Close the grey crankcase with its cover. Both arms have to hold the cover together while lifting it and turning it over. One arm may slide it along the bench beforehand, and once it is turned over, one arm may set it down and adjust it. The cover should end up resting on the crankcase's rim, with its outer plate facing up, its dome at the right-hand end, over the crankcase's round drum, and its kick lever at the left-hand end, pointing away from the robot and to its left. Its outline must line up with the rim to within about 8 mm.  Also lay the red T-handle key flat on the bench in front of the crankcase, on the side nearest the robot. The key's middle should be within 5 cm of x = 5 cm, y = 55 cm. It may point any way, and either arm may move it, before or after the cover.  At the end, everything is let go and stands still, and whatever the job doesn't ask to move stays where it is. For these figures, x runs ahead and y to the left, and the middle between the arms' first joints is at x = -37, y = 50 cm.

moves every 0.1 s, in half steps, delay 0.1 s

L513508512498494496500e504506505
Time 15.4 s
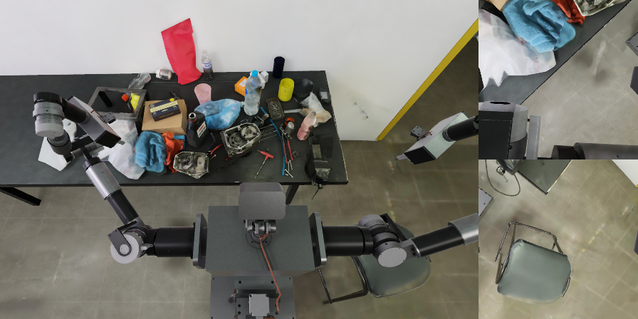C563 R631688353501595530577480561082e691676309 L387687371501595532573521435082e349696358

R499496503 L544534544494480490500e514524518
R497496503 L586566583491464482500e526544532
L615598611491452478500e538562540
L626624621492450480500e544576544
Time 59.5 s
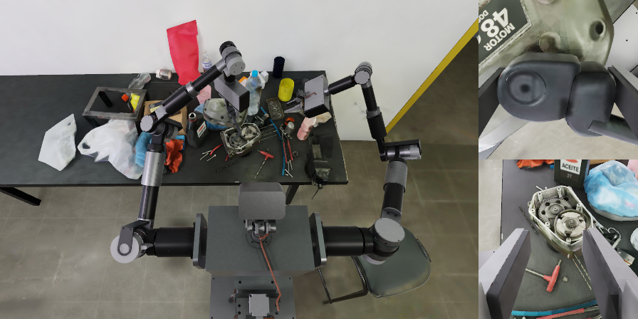C563 R542717419425566508511500599026e642734374 L486712412500600501565501424054e419684376

L499510507499516498490e497506503
L499512509500520500490e499506503
L499514509500522500490e499508503
L500516511500524500490e497510503
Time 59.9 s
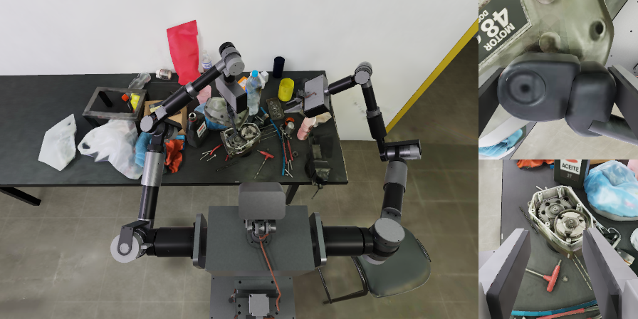C563 R542717419425566508511500599026e642734374 L485715413500600500553500415054e419685377

L500518511499526498490e497510503
L500518511499530498490e495512504
L499520513500534500490e495512504
L499524513502534499490e495514504
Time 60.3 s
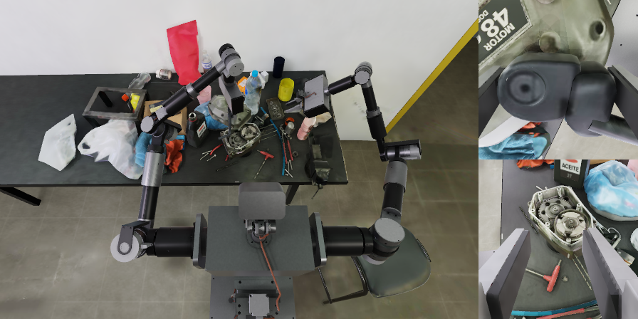C563 R542717419425566508511500599026e642734374 L486719416501600500531500405054e418687377

L499524513501536497490e493516505
L497526514499540498490e495514504
L498528516500540500490e497514503
L498528516500540500490e497516503
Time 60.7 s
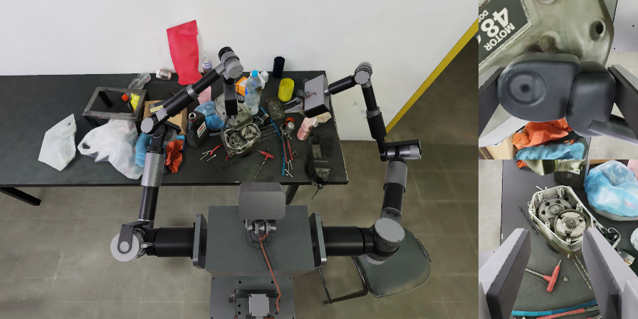C563 R542717419425566508511500599026e642734374 L486724419502600500501500400054e417691378

L498528516501542497490e495518504
L498528516501544497490e493518505
L495530515499544498490e495516504
L497532514500546500490e495516504
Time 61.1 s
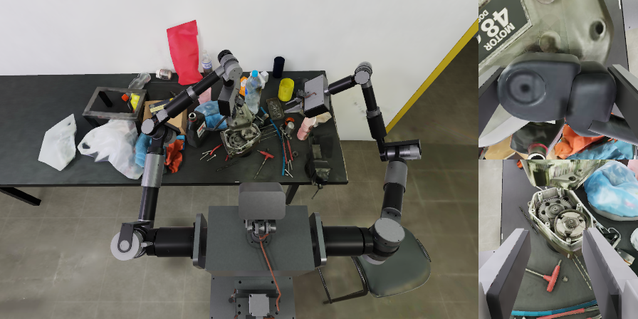C563 R542717419425566508511500599026e642734374 L486730422504600499467501406054e416694379

L498532516502546499490e495518504
L498530516501546497490e493518505
L495532515501544497490e493518503
L497532514502544499490e493518503
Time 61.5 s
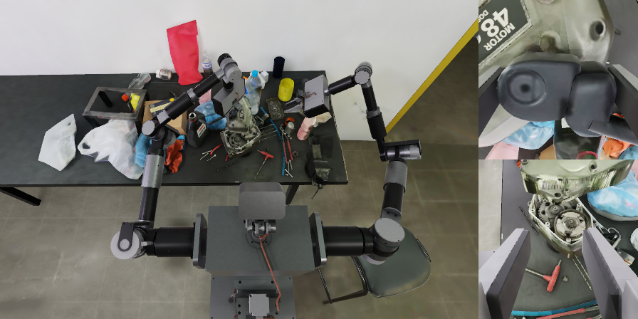C563 R542717419425566508511500599026e642734374 L485738425505600499432503427054e414698380

L496532512502546499490e495518504
L496532512502544499490e494518502
L495532513502542499490e494518502
L496530512502542499490e494518502
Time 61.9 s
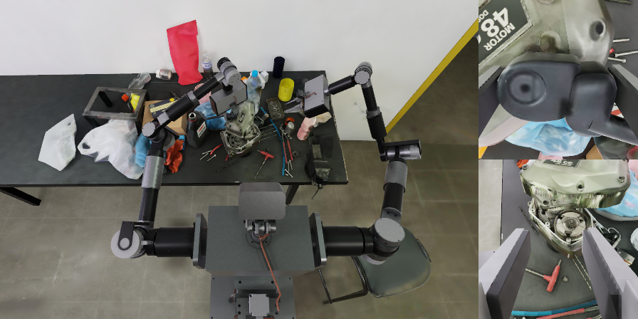C563 R542717419425566508511500599026e642734374 L485743427505600499413504451054e413701381

L496528512502542499490e496516502
L496528510501540497490e494516502
L497528508501536497490e494516502
L497528508502536499490e496514502
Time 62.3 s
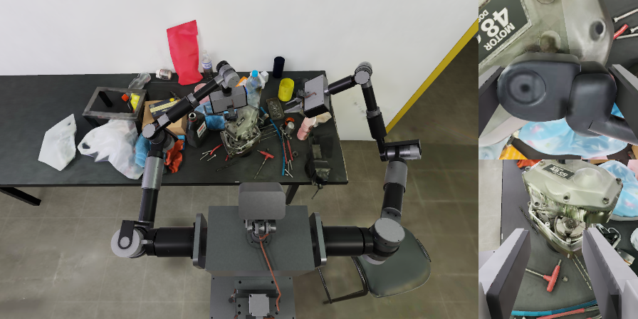C563 R542717419425566508511500599026e642734374 L484750430506600499402506484054e412705381

L497526508502534499490e498512501
L497524508500532500490e498510501
L497522508500530500490e500510500
L497518508502526499490e498512501
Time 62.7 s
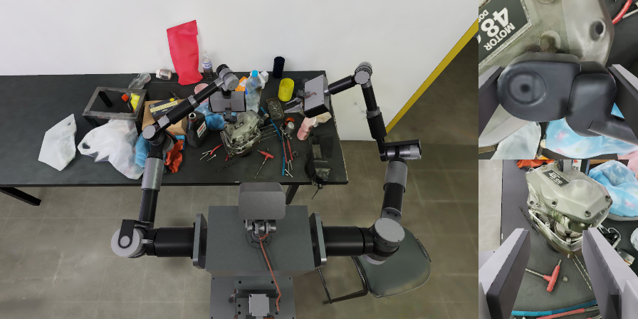C563 R542717419425566508511500599026e642734374 L483754430506600498400506506054e411707381

L498518505502522499490e496510502
L499516503502520499490e498508501
L497512503500518500490e498506501
L499510503500514500490e500504500
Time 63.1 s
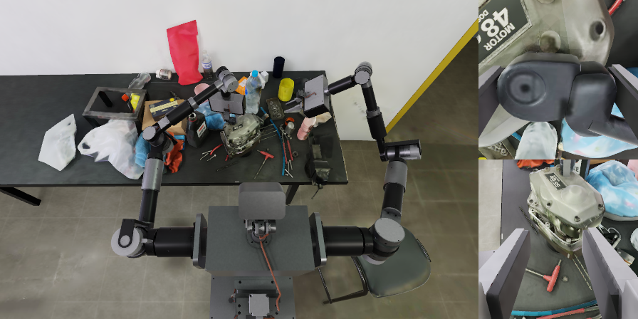C563 R542717419425566508511500599026e642734374 L483757431506600498403506522054e411709382

L501508502502508499490e500504500
L501504502e500502500
Le502500499
hold
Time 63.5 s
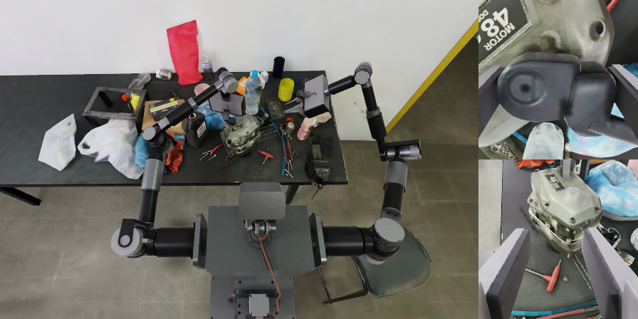C563 R542717419425566508511500599026e642734374 L482758432506600498403506525054e411710382

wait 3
L502506499500502500490
L504510498
L502508499
L502506499500502500490
L503508501
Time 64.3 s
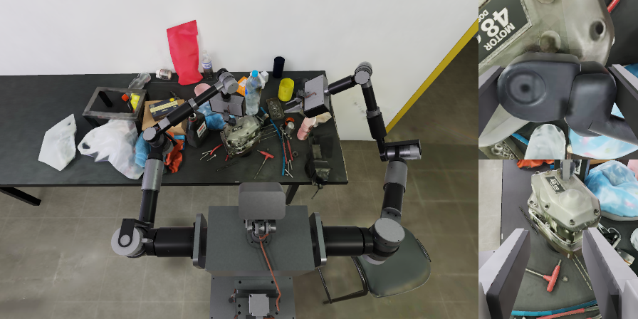C563 R542717419425566508511500599026e642734374 L483760432506600498404507526054e411711382

L503508501
L500508500
L500508500
L500506500
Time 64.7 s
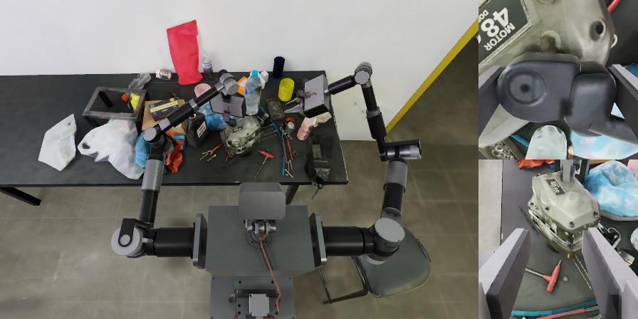C563 R542717419425566508511500599026e642734374 L483762432506600498404507527054e411712382

L500506500
L500506500
L499504498
L500504500
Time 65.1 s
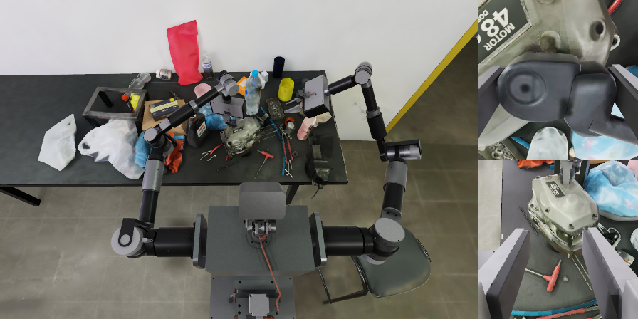C563 R542717419425566508511500599026e642734374 L483763432506600498404507527054e411712382

L500504500
L500504500
L500506500
L500506500
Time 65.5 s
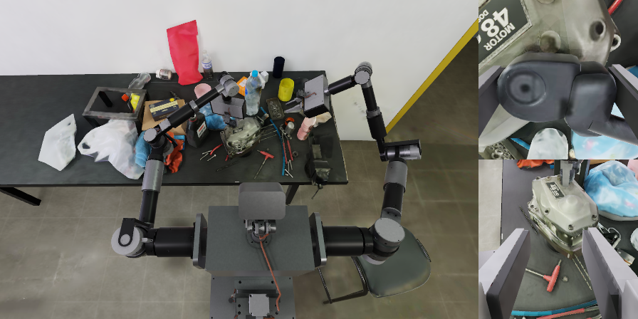C563 R542717419425566508511500599026e642734374 L483764432506600498404507527054e410713382

hold
L500502500
L500504500
L500506500
L500504500
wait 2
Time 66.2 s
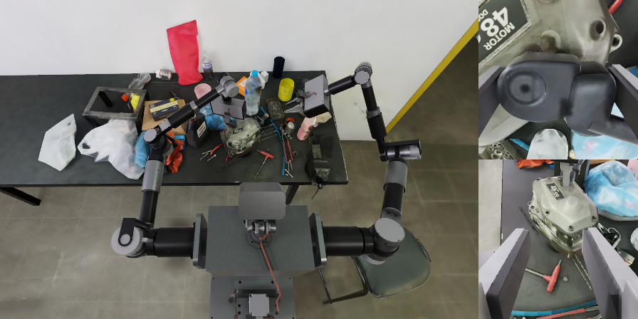C563 R542717419425566508511500599026e642734374 L483764432506600499404507527054e410713382

hold
hold
L500502500498502501529
L500502500500502500529
L500500500500500500516
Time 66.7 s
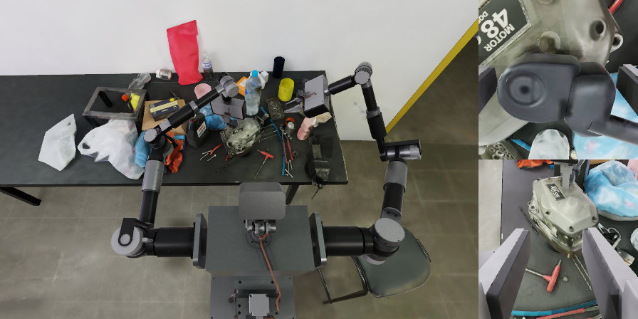C563 R542717419425566508511500599026e642734374 L483764432507600498404507528082e410713382

hold
hold
hold
hold
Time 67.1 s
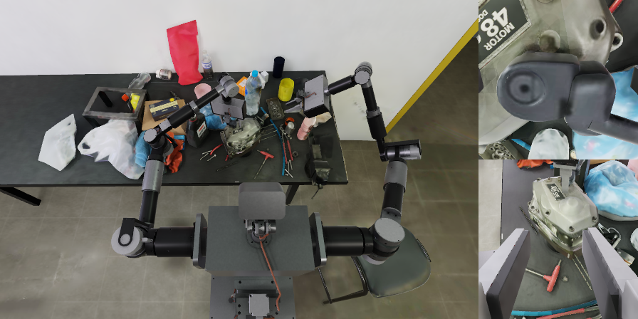C563 R542717419425566508511500599026e642734374 L483764432507600498404507528082e410709381

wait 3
L492452497e497474499
L476348484500498500500e495414493
L467278466e496374484
L473316466e495396483
L490420487e498454490
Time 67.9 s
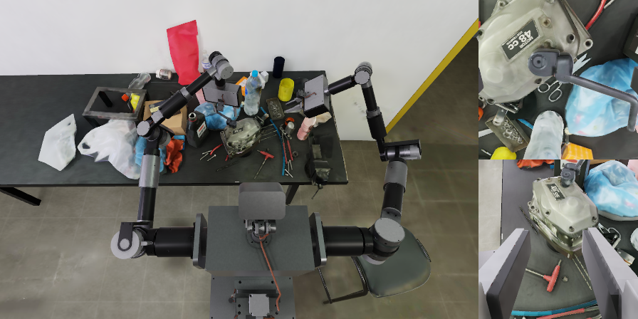C563 R542717419425566508511500599026e642734374 L477728426506600498404507527082e410696380

L499486498
L500500500
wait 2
R495524504496502495500e496506500
R477594514487512484500e485520500
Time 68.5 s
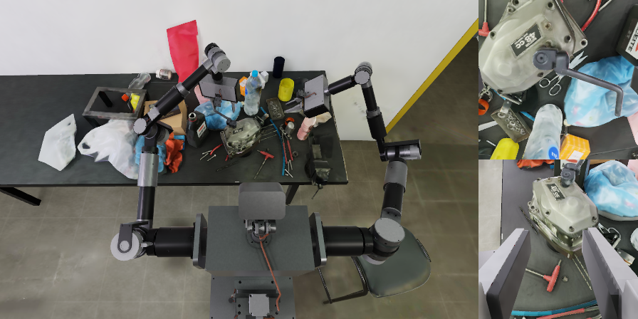C563 R542718419426567508512501599026e641736374 L477727425506600498404507527082e409692379

R461676516481522469500e474540500
R459734506478524457500e464552497
R465760488480526452500e459556495
R477756471487524451500e460556493
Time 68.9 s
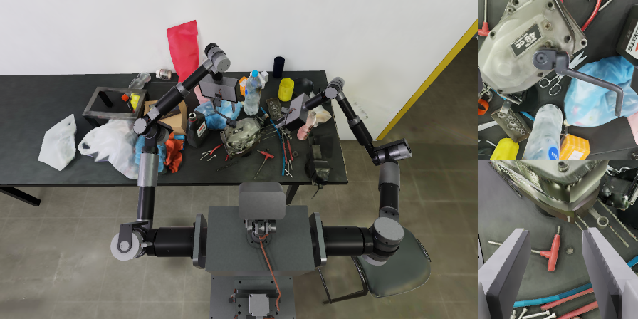C563 R534766422451587510534509593026e636744373 L477727425506600498404507527082e409692379

R492722460492518456500e464552491
R499668461499512466500e470540491
R499598472501506480500e482524494
R499536487500502494500e492510497
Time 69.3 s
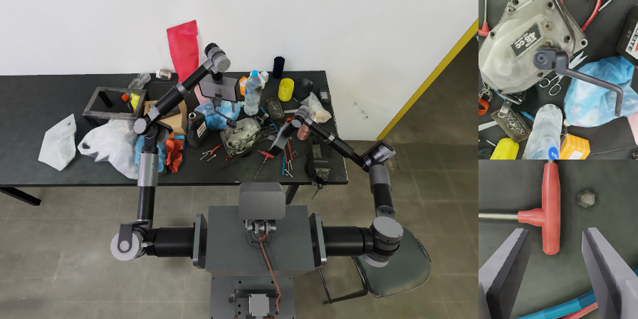C563 R533803415476597511545501589026e630753372 L477727425506600498404507527082e409692379

R499506498
hold
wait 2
R502508499500500500506
R504516498500500500506
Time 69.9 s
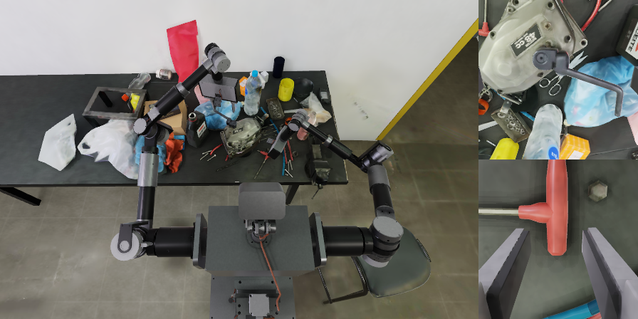C563 R533804415476597511546501589031e630754371 L477727425506600498404507527082e410692379

R505518496
R503516497
R502510499
R502510499
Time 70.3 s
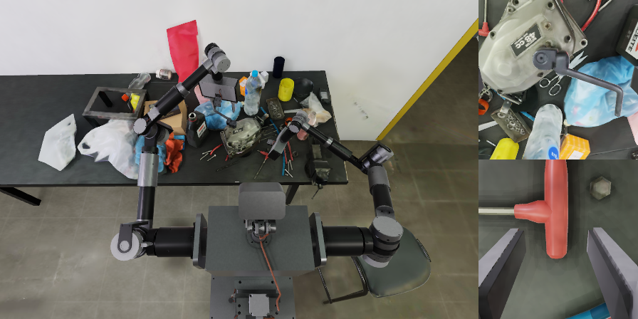C563 R533806414476596511546501589032e630756371 L477727425506600498404507527082e410692379

R502512499
R502512499
R500510500500502500500
R500510500
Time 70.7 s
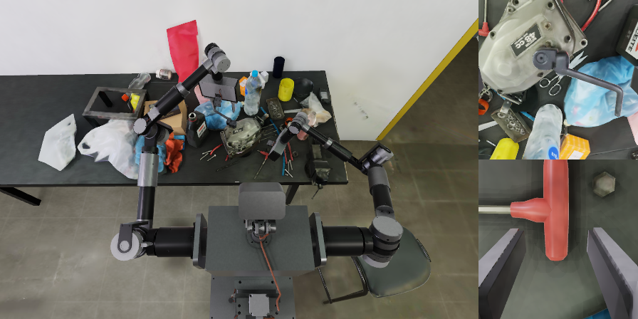C563 R533809415476596512546501589032e631757370 L477727425506600498404507527082e410692379

R499510498
R501508497
R502506499
R500506500
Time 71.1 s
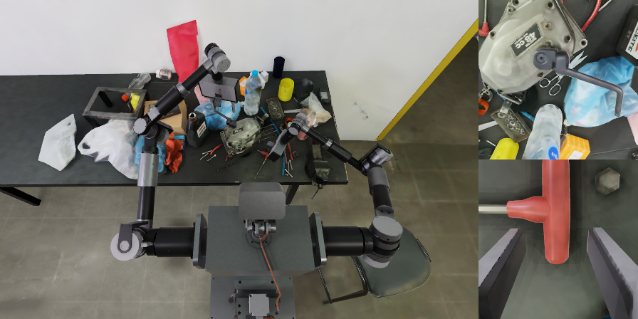C563 R533810414476596512547501588032e631757370 L477727426506600498404507527082e410692379

R498506501
R500506500
R500504500
R500504500
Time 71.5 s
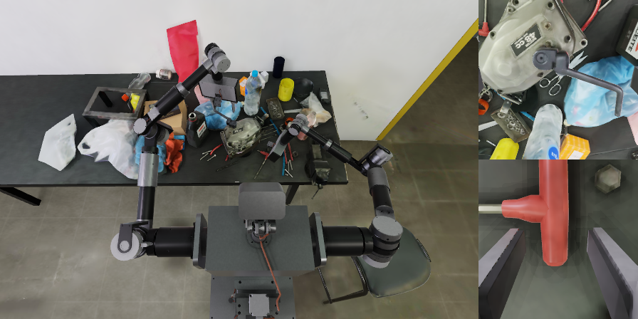C563 R534811415476596512547501588032e631758369 L477727426506600498404507527082e410692379

R500506500
R500506500
R497504499
R500504500
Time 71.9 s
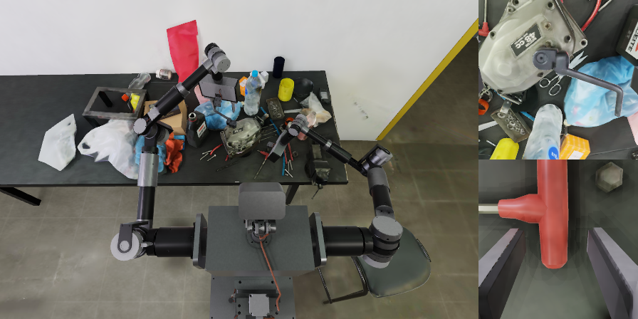C563 R534812415476596512547501588032e631758369 L477727426506600498404507527082e410692379

R500506500
R500506500
R500504500
hold
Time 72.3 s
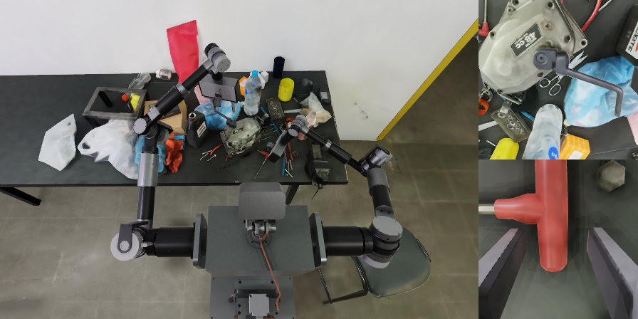C563 R534813415476596512547501588032e631759369 L477727426506600498404507527082e410692379

hold
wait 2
R499500498500500500468
R500500500500500500468
R500500500500500500488
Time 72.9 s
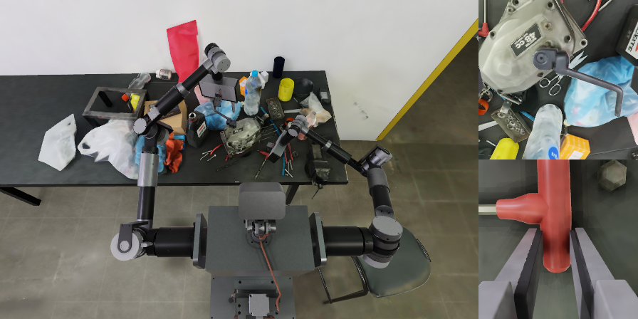C563 R534813415476596512547501588013e631758369 L477727426506600498404507527082e410692379

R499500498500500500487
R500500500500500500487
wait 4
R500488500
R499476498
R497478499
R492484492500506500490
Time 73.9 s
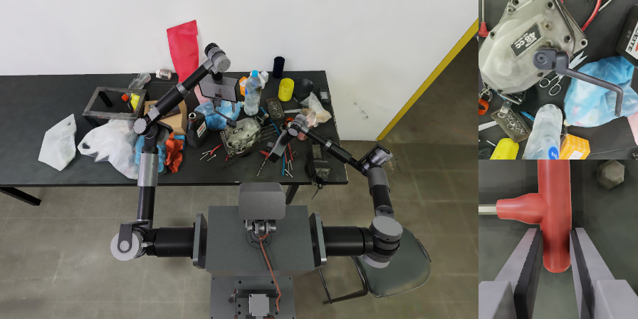C563 R534811414477597511547501588013e630758370 L477727425506600498404507527082e410692379

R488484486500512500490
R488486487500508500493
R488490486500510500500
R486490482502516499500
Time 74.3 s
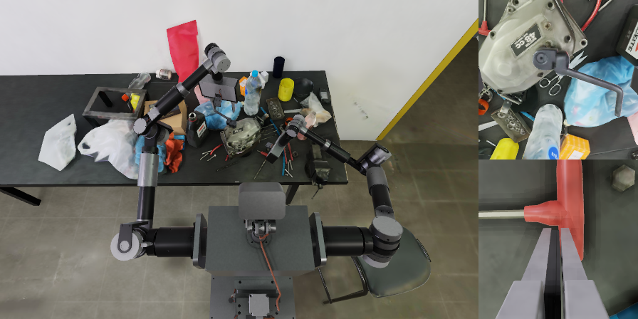C563 R531808411478597513554501584000e629757370 L477727425506600498404507527082e410692379

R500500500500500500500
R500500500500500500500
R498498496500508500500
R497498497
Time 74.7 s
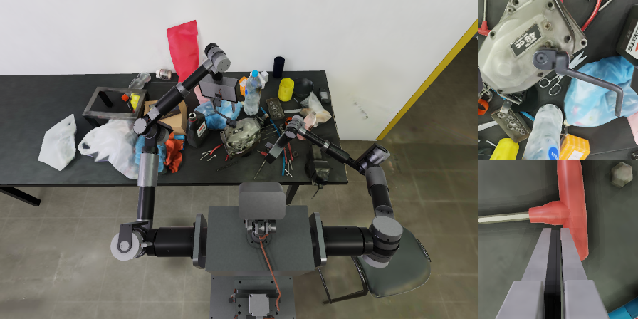C563 R530807410478597514558501582000e628757370 L477727425506600498404507527082e410692379

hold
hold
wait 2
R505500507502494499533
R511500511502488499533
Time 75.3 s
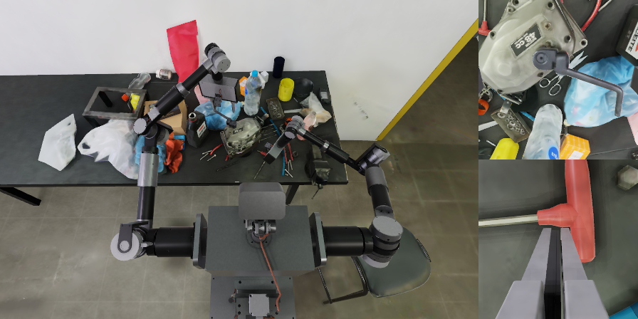C563 R531808410478597515556500583021e628757370 L477727425506600498404507527082e410692379

R509502507500492500511
R509504507500494500500
R510506509500492500500
R508506510500492500500
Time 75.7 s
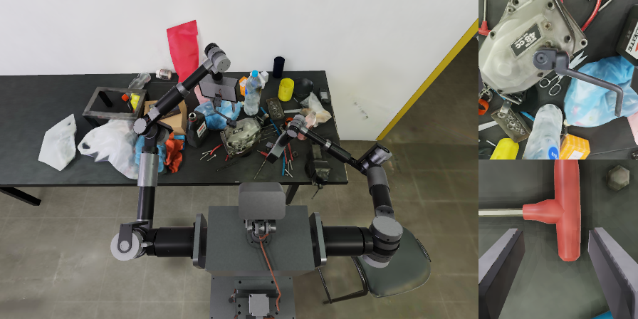C563 R533808412477597513550500587033e630757370 L477727425506600498404507527082e410692379

R507504506
R503506501
R500510500500498500500
R500510500
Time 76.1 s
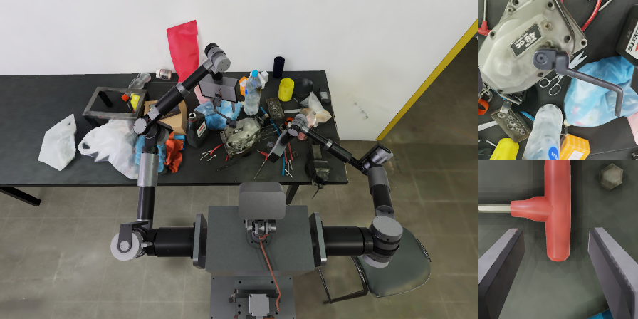C563 R533809413477596513548500588033e631757370 L477727425506600498404507527082e410692379

R500508500
R501508502
R502506499
R502504499
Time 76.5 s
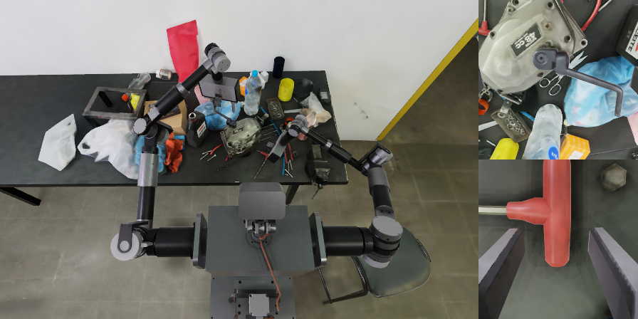C563 R534811413477596512548500588033e631758369 L477727425506600498404507527082e410692379

R501504502
R500506500
R499506498
R500506500
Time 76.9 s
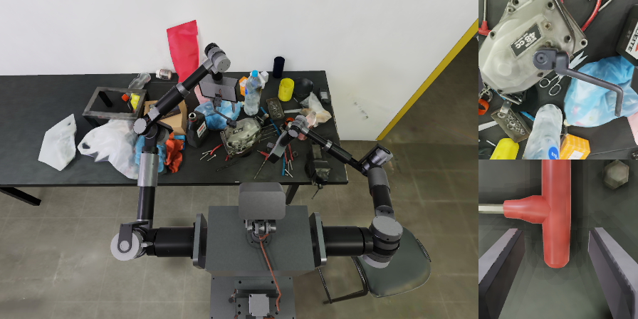C563 R533812413477596513548500588033e631758369 L477727425506600498404507527082e410692379

R500504500
R500504500
R500504500
R500504500
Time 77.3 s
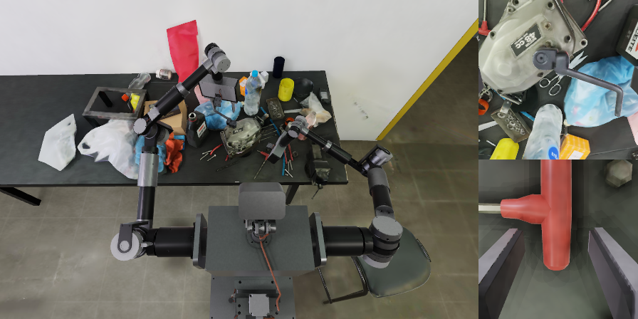C563 R534813413477596513548500588033e631759369 L477727425506600498404507527082e410692379

R500504500
R500506500
R500506500
hold
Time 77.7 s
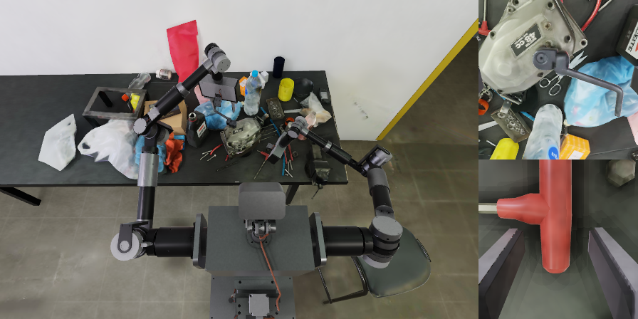C563 R534814413477596513548500588033e631759369 L477727425506600498404507527082e410692379

hold
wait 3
R502504499
R502506499
hold
